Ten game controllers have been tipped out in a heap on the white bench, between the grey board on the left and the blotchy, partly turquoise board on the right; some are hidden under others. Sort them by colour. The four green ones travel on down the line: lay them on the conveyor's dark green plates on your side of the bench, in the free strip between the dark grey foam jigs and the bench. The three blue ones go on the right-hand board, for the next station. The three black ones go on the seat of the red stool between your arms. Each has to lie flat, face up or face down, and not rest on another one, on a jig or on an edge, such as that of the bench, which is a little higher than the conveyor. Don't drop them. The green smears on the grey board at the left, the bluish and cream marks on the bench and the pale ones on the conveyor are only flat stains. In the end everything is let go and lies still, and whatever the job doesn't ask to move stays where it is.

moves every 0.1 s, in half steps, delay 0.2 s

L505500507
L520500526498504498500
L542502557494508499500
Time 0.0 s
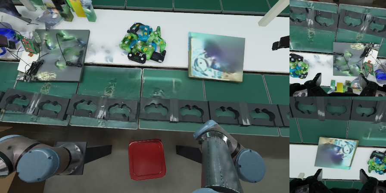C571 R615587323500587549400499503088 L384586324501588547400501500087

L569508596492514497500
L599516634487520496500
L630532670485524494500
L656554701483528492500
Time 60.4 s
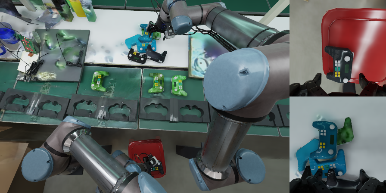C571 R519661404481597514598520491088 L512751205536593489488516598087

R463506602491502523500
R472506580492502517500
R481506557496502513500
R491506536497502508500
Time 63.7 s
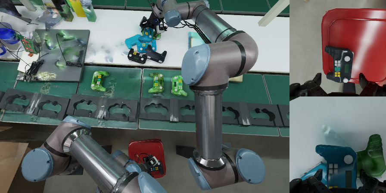C571 R505678429466594506593534488088 L512751205536593489488516598087

hold
R498498498500500500460
R500500498500500500460
R500500498500500500460
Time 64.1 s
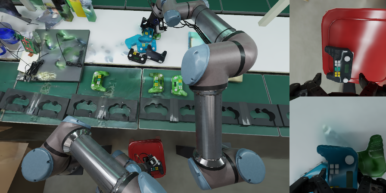C571 R505678429466594505593534489072 L512751205536593489488516598087

R502500500500500500460
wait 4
R502488500
R502476500
R502464500
R500456500
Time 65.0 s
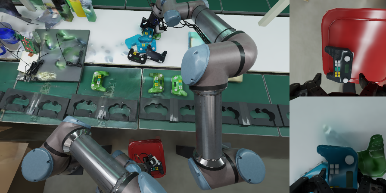C571 R505678429466594505593534489072 L512751205536593489488516598087

R501448504
R501446504
R501444504
R501446504
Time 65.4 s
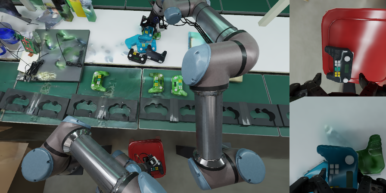C571 R505674428466594505593534489072 L512751205536593489488516598087

R500458502
R500468502
R500478502
R500486502
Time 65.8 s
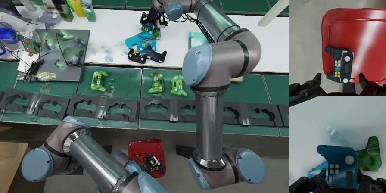C571 R505669428466594505593534489072 L512751205536593489488516598087

R501488504
R501490504
R501492504
R500494502
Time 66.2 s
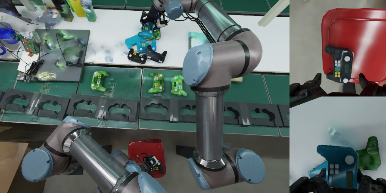C571 R505667428466594505593534489072 L512751205536593489488516598087

hold
hold
hold
hold
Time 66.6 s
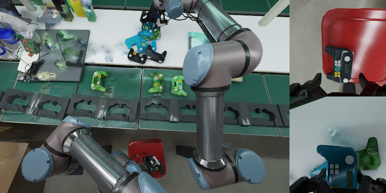C571 R505666429466594505593534489072 L512751205536593489488516598087

hold
R531502504500506498490
R615500513499516494490
R730498514496534488490
R715498512496530488490
R810498497494544485490
R743498492496536488490
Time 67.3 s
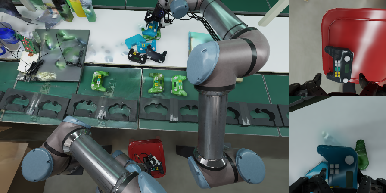C571 R516666430468595507593532483072 L512751205536593489488516598087

R822500463494548485490
R750500465494538489490
R812502430492548485490
R738502438494536489490
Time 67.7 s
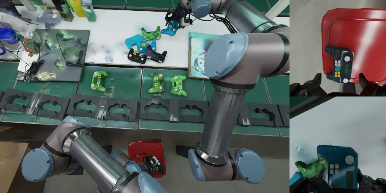C571 R545665430474596510591527470072 L512751205536593489488516598087

R774504409492544487490
R704504424495532491490
R712506407493536491490
R674506416493530491490
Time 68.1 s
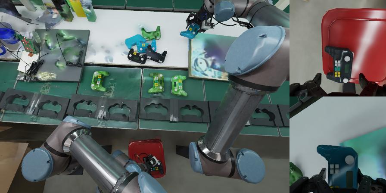C571 R582665422482598511585521451072 L512751205536593489488516598087

R628504434495522495490
R583504455496514497490
R545502474498508498490
R520502487
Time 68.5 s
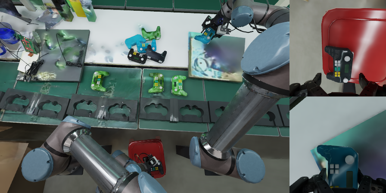C571 R604666413487599511579517440072 L512751205536593489488516598087

R509502493
R504502497
hold
hold
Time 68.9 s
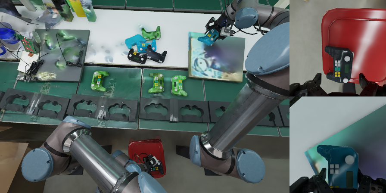C571 R608666410488599510577516438072 L512751205536593489488516598087

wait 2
L502498500
L508492501
L518482500502500502500
L531466502
L543450502504502501500
L555432505506502501500
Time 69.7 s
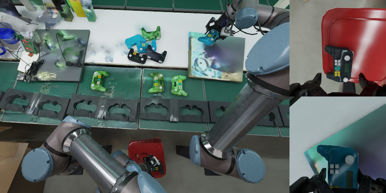C571 R608666410488599510577516438072 L512750205536593489488516598087

L564414510506502503500
L571396515508502503500
L574378522508502503500
L573358531508502503500
